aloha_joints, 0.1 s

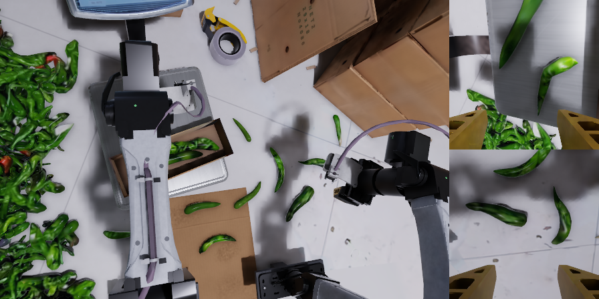R joints -22 94 78 -74 0 -82, 270 -291 233, 0 1 -100, 87 -50 0, 45. L joints 0 121 112 -62 2 79, 485 180 239, 32 -3 -95, -93 -19 -31, 54. Camera 314 177 851, 9 -26 -96, -9 -96 25
[0.000, 2.112, 1.950, -1.083, 0.042, 1.384, 0.57, -0.382, 1.638, 1.354, -1.293, -0.004, -1.426, 0.48]

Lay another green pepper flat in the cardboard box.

[-0.040, 2.224, 2.065, -1.105, 0.014, 1.513, 0.56, -0.390, 1.642, 1.329, -1.285, 0.005, -1.436, 0.48]
